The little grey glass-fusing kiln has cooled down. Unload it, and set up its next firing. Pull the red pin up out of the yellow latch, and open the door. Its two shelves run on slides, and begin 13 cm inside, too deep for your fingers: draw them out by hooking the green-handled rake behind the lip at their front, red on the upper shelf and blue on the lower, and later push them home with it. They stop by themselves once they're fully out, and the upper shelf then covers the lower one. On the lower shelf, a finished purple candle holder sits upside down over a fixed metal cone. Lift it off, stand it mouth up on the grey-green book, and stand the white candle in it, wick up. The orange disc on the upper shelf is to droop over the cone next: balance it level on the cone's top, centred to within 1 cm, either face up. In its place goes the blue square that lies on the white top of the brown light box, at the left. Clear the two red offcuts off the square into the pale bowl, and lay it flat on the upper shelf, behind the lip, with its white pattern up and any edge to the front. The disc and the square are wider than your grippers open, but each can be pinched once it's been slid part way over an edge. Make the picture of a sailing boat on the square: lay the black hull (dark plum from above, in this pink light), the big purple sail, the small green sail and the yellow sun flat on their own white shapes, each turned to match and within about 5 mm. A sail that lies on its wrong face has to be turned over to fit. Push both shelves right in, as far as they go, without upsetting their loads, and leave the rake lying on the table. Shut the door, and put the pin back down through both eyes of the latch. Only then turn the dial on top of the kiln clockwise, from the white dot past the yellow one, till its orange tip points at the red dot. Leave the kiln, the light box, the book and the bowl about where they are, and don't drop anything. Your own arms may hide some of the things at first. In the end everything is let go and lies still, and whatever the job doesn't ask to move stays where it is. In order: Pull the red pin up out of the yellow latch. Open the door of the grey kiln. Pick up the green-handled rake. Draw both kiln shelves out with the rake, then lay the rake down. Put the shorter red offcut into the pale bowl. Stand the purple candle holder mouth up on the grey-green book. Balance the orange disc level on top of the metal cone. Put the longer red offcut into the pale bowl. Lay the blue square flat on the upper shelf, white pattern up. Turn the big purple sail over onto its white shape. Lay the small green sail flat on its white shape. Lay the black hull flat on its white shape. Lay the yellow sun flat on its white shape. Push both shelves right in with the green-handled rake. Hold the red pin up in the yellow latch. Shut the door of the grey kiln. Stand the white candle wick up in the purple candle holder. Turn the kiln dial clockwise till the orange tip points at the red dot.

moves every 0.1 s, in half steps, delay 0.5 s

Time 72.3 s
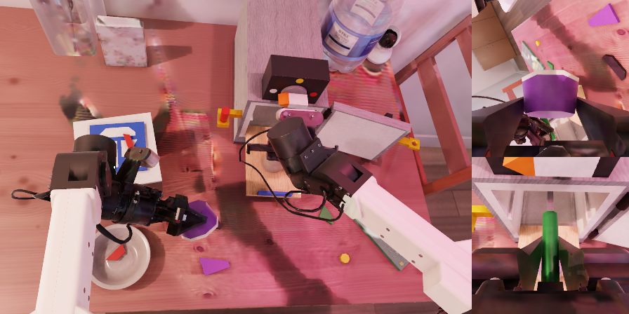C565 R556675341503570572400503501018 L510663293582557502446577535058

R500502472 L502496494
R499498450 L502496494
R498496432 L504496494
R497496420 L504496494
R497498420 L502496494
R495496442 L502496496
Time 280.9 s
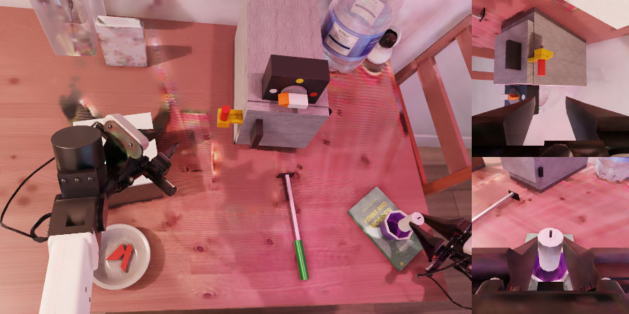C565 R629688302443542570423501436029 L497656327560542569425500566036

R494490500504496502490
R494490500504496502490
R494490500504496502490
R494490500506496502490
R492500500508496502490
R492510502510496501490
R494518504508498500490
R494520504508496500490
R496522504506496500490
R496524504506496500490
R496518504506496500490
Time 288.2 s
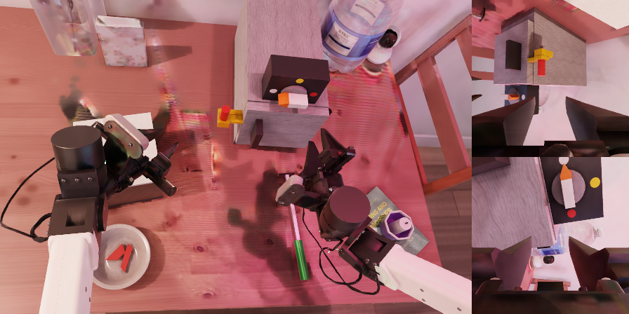C565 R568659335496514599481597486044 L497656327560542569425500566036

R484484507508502492500
R484486505508500494500
R484486505506500494500
R484486505506500496500
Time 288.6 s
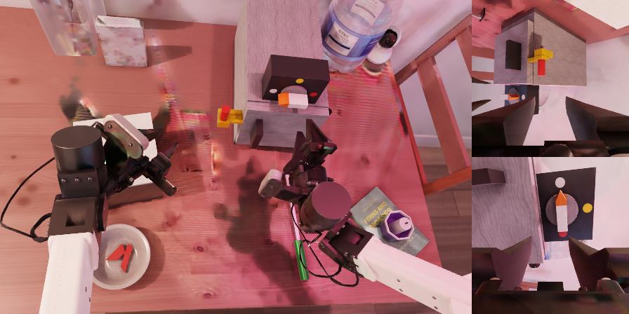C565 R562656338499507600492599493044 L497656327560542569425500566036

R486486505506502496500
R488490503506502496500
R494492502
R496492500
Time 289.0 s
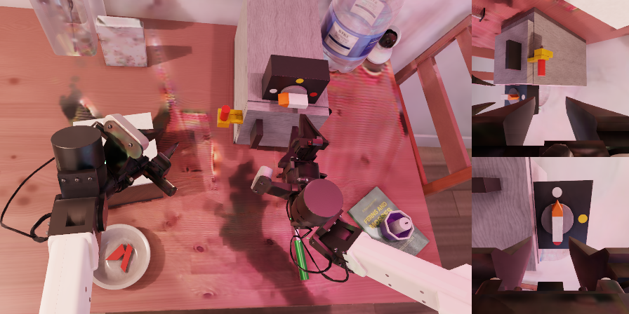C565 R559655340501503600498600497044 L497656327560542569425500566036

R498492500
R498492500
R498494500
R498494500
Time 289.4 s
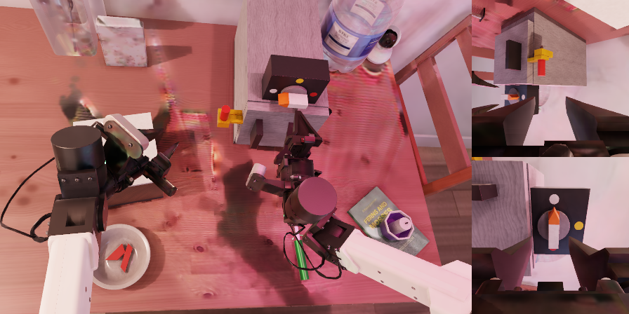C565 R557654341502501600501600499044 L497656327560542569425500566036

R496494500
R496494500
R498494500
R498494500
R498494500
R498494500
R498494498
R498496498
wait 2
R499498512
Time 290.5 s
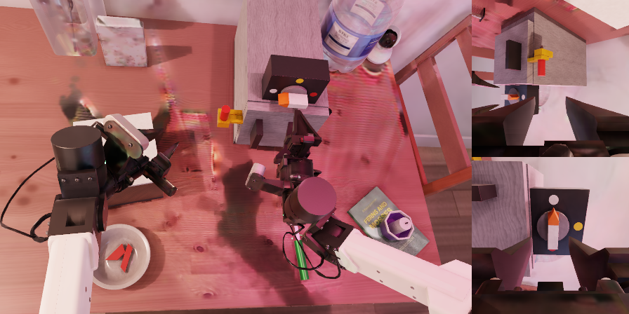C565 R557653341502500600502600499044 L497656327560542569425500566036

R499498526
R502498536
R502502536
R500502536
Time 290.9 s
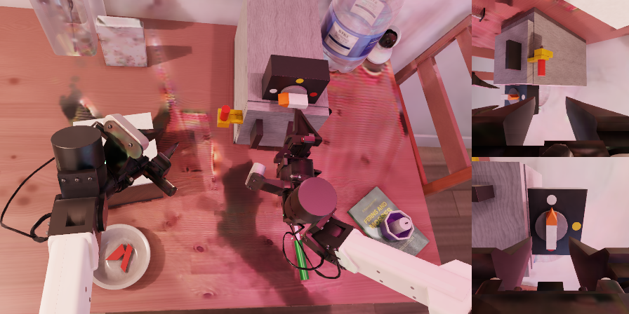C565 R557653341502500600501600500044 L497656327560542569425500566036

R498502536
R499502522
R499504510
R498504502500498500460
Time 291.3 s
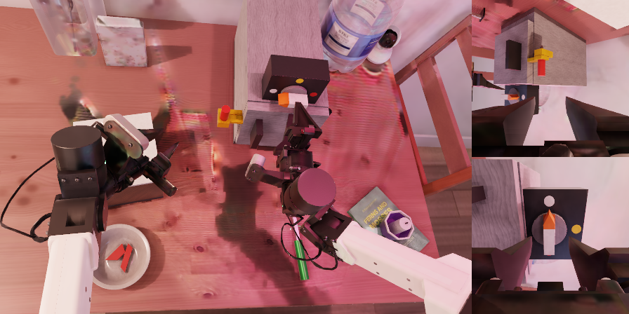C565 R557652346502499600500600501044 L497656327560542569425500566036

R498504502500498500460
R498502502500498500470
R498500502500498500487
R498500502500498500486
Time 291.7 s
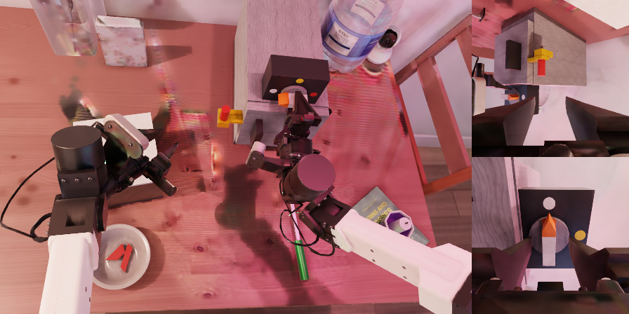C565 R557652351502499600501600501044 L497656327560542569425500566036

R498500502500498500486
R498500502500498536490
R498500502500496572490
R498500502501496596490
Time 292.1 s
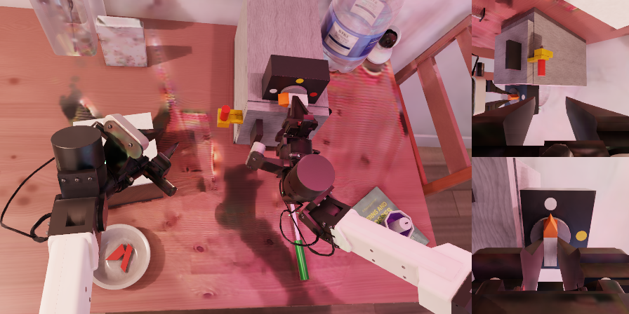C565 R557653351502499600501600501014 L497656327560542569425500566036

R498500502502496602490
R498500502502496604490
R498498502502496604490
R498498502502498604490
R500498502502498604490
R500498502502498604490
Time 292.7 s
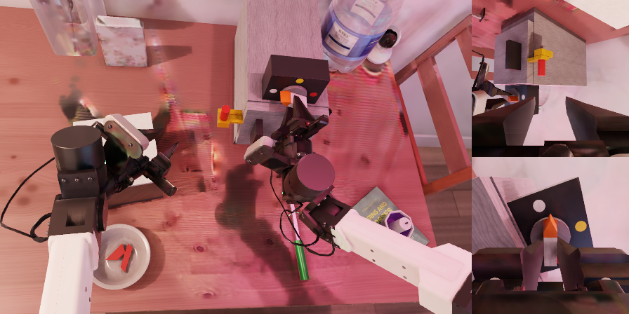C565 R557653351502500600461592501014 L497656327560542569425500566036

R500498502502498604490
R500498502504498604490
R502496502504498604490
R502496502502498604490
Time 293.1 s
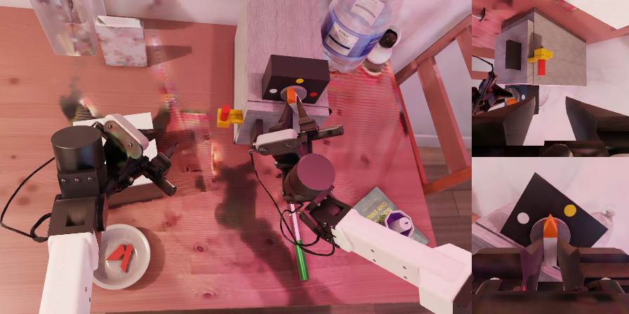C565 R557654351502500600414551502014 L497656327560542569425500566036

R502496502502498604490
R502498502502500604490
R504498502502500602490
R504498502502500602490
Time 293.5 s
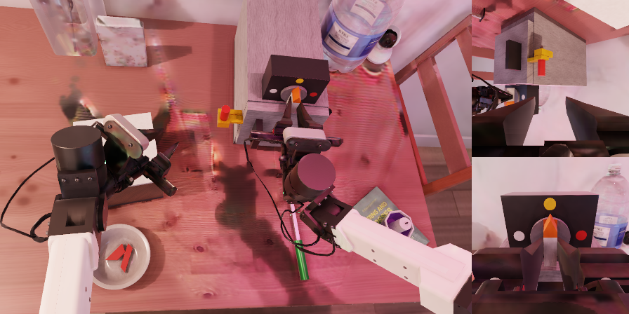C565 R557654351502500600400491502014 L497656327560542569425500566036

R504498502502498602490
R504498502502498602490
R504498502500500602490
R506498502500500566490
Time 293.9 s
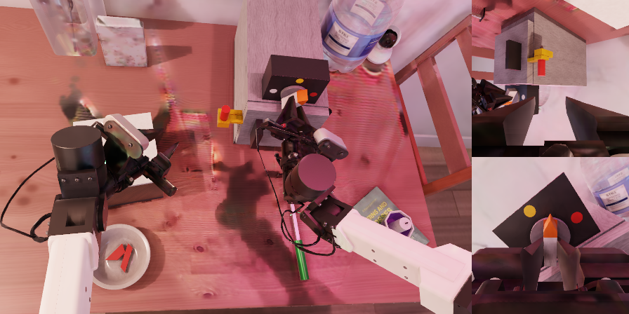C565 R556654351502500600425434502014 L497656327560542569425500566036

R504500502500500530490
R504500502500502506490
R506500502
R504500502500502500522
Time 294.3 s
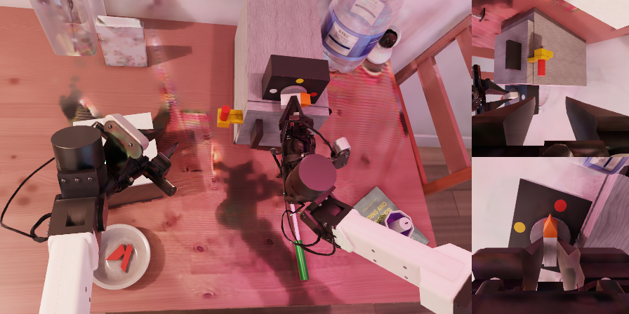C565 R555654351502500600479402501014 L497656327560542569425500566036

R504500502500502500522
R504500502500502500518
R504504502
R504504502
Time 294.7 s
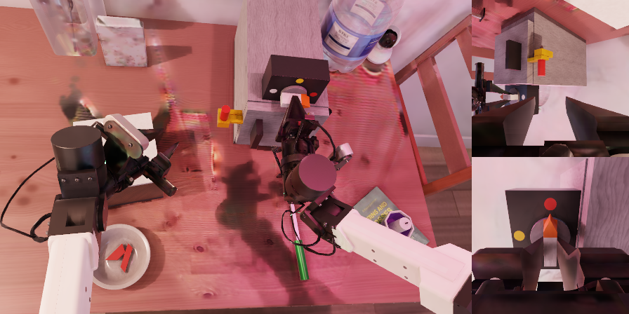C565 R555654351501500600500400500014 L497656327560542569425500566036

R504504500
R502504500
R504504472
R505502442
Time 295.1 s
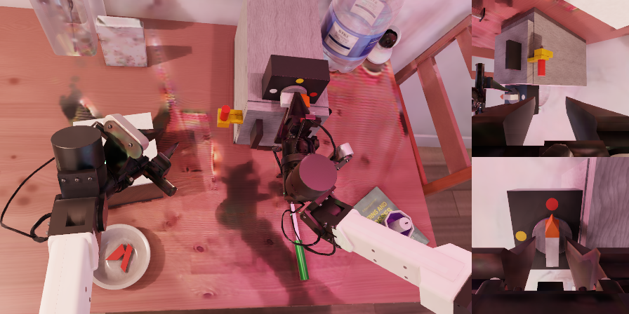C565 R555653351502500600501400500035 L497656327560542569425500566036

R526490435
R541480440
R557478449
R538486468
R538488470
R542490466
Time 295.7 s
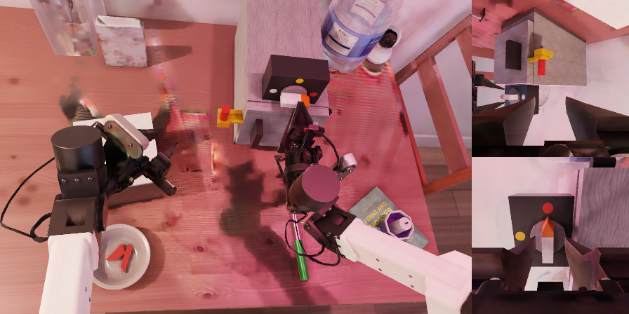C565 R557654344502501600500400501035 L497656327560542569425500566036

R542484466
R534488472
R523496479
R519498483
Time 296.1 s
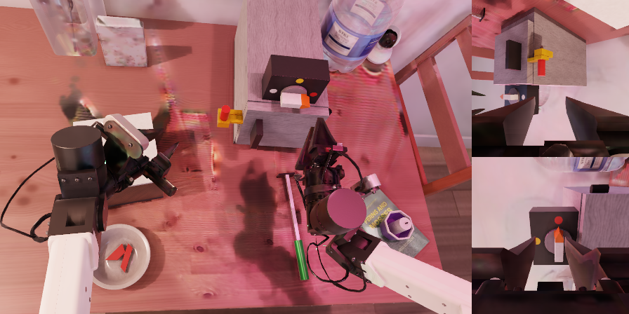C565 R565650335503500600501400500035 L497656327560542569425500566036

R517498485
R515498487
R513498489
R511500491
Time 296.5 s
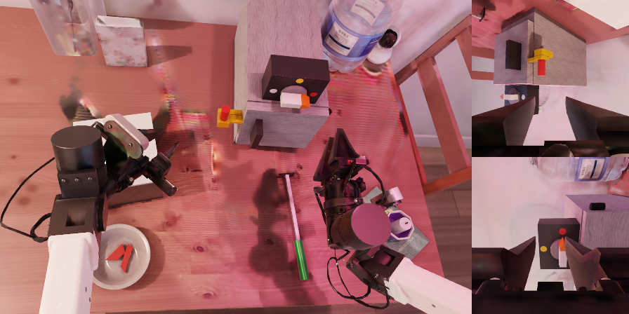C565 R572648330503499600502400499035 L497656327560542569425500566036

R511498491
R511498491
R508500492
R504502496
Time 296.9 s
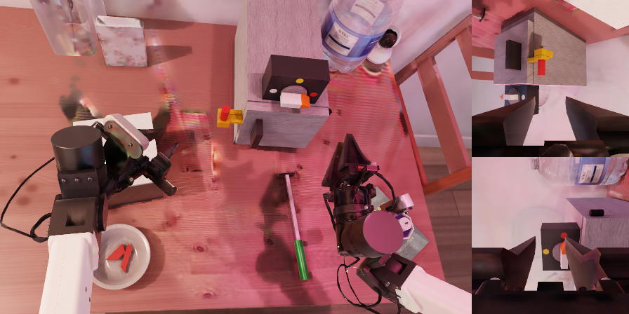C565 R575647327503499600502400499035 L497656327560542569425500566036

hold
hold
hold
hold
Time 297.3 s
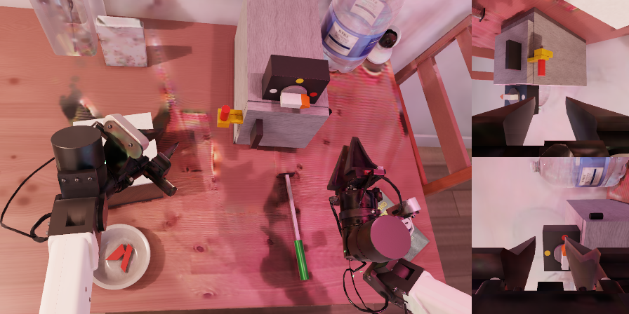C565 R577646325503499600502400499035 L497656327560542569425500566036

hold
hold
hold
hold
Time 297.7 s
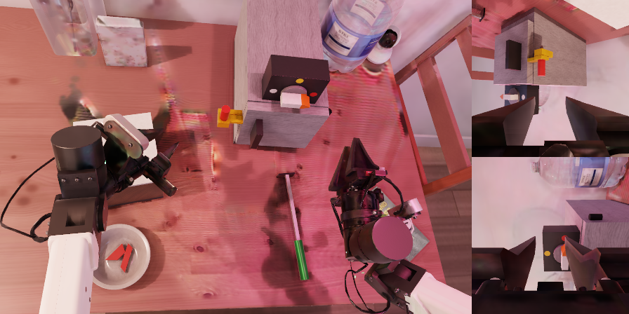C565 R577646325503500600501400500035 L497656327560542569425500566036

hold
hold
hold
hold
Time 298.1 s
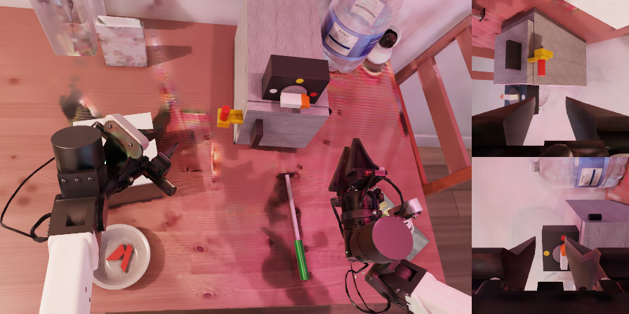C565 R578646325503500600501400500035 L497656327560542569425500566036

hold
hold
hold
hold
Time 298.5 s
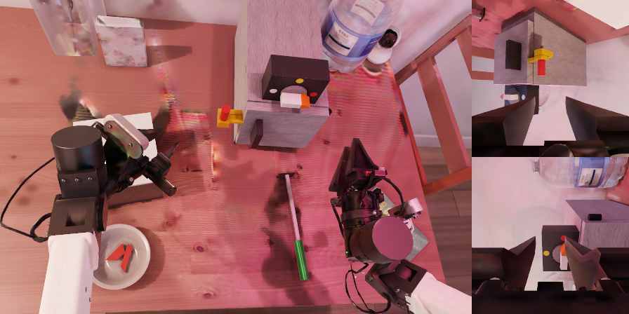C565 R578646325503500600500400500035 L497656327560542569425500566036

done
